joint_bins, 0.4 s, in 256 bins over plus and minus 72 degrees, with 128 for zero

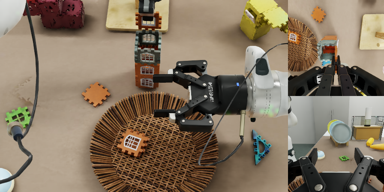R joints 8 3 7 -144 102 98 -148, 394 -4 185, -5 100 0, 100 5 0, 72. L joints -26 25 -12 -78 4 102 -124, 575 16 202, -2 0 -100, 100 -4 -2, 6. Camera -7 2 867, 50 2 -86, 4 -100 0

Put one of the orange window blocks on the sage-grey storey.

128 128 128 128 128 128 128 210 128 128 128 127 128 129 128 0
